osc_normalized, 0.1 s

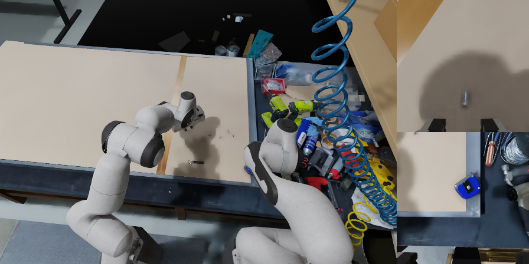R 330 -301 264, -1 2 -100, 0 -100 -2, 78. L 622 66 50, 0 0 -100, 55 -84 0, 29. Camera -127 -40 1154, 55 3 -83, 9 -100 2

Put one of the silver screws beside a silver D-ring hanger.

[0.000, 0.000, 0.000, 0.000, 0.000, 0.000, -1.00, 0.007, 0.004, -0.028, 0.001, 0.002, -0.019, 0.23]
